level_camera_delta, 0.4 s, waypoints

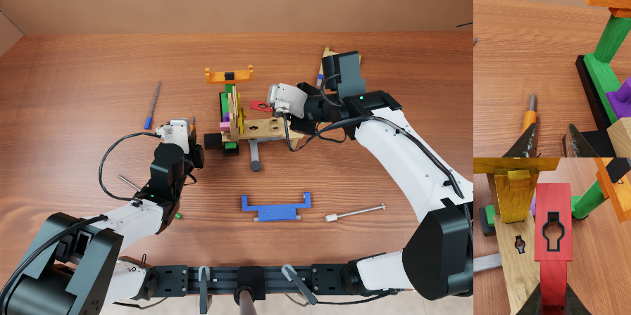R 101 624 320, -60 73 33, 19 -27 94, 13. L -121 695 292, 14 44 89, 99 -13 -10, 21. Camera 787, 0 95 31, 100 0 0

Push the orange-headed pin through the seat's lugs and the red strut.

R504517493496503498487 L487529492494501510501
